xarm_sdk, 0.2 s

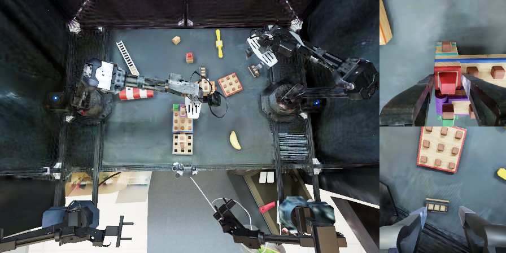R 155 -304 131, 2 5 -100, 81 58 4, 47. L -41 -17 88, -1 3 -100, -100 2 1, 30. Camera -310 -5 1035, 19 -1 -98, -1 -100 1
right.set_servo_cartesian([155.0, -304.1, 130.6, 177.5, -1.5, 125.8])
right.set_gripper_position(616)
left.set_servo_cartesian([-41.1, -17.3, 87.9, 179.5, 1.8, -91.3])
left.set_gripper_position(397)

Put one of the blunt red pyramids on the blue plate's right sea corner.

right.set_servo_cartesian([153.4, -306.4, 119.4, 180.4, -1.1, 126.1])
right.set_gripper_position(632)
left.set_servo_cartesian([-41.9, -16.9, 89.8, 180.6, -0.8, -91.3])
left.set_gripper_position(248)
